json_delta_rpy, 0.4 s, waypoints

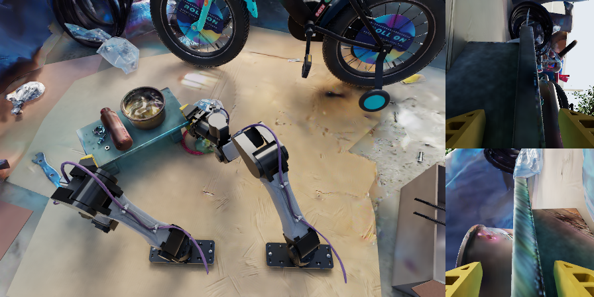R 468 216 106, 60 80 -1, -1 0 -100, 56. L 260 503 95, 96 26 -2, 1 4 100, 58. Camera -157 36 890, 52 3 -85, 4 -100 -1

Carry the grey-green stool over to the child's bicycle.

{"right": {"position": {"x": 3.6, "y": 7.7, "z": -4.8}, "rotation": {"roll": -0.1, "pitch": 0.2, "yaw": 0.1}}, "left": {"position": {"x": 11.8, "y": 9.1, "z": 2.5}, "rotation": {"roll": 0.7, "pitch": -0.4, "yaw": 0.0}}}
